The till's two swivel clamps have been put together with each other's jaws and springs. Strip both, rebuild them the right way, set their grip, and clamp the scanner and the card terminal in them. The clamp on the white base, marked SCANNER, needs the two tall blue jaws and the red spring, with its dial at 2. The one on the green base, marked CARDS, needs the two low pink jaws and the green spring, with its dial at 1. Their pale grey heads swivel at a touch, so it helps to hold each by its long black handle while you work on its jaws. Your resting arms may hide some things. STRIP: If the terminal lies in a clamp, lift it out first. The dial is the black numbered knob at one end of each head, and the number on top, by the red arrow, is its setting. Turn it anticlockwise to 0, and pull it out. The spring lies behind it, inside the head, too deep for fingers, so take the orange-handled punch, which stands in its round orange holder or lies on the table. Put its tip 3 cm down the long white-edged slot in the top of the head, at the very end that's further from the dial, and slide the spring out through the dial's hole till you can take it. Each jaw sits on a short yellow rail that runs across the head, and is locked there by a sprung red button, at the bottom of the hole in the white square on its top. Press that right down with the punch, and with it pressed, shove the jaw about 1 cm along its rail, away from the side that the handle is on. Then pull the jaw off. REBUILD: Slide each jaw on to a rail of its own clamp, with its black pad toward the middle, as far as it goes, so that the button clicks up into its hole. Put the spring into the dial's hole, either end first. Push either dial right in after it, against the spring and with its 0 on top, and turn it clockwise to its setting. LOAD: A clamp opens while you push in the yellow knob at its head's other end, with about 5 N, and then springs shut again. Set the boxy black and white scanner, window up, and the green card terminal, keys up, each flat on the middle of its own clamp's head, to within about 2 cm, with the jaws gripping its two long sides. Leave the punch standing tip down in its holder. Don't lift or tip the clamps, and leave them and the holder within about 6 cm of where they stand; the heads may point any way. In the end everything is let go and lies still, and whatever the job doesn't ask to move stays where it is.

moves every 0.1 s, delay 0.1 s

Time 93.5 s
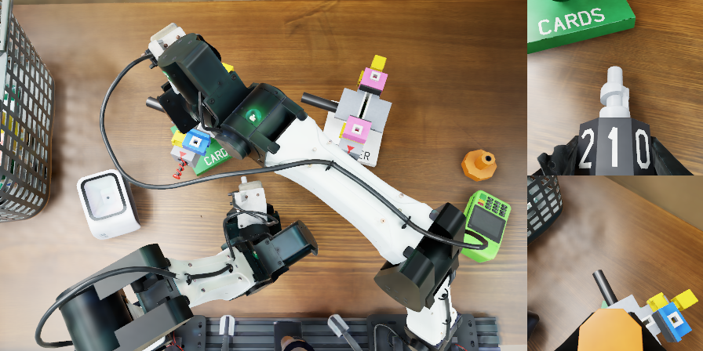C572 R464660339451564559577499564020 L492722307485562577598500519040

L494504502507497504490
L494504501507497504490
L492503500507497504490
L491502499506497505490
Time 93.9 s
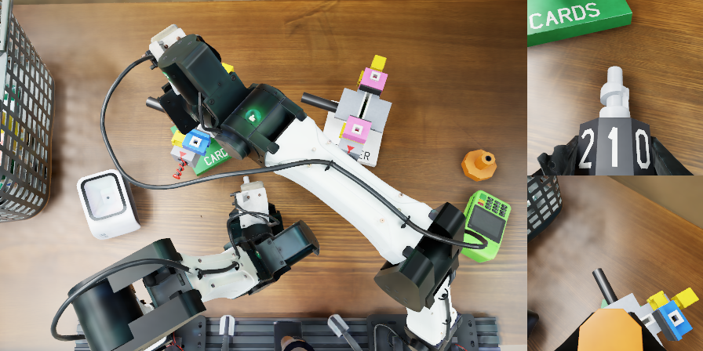C572 R464660339452565559577499564020 L493724307485561578598498520040

L490500499506497505490
R500498500 L490500498505497505490
R500498500 L490500498505498505490
R500498499 L490500498505498505490
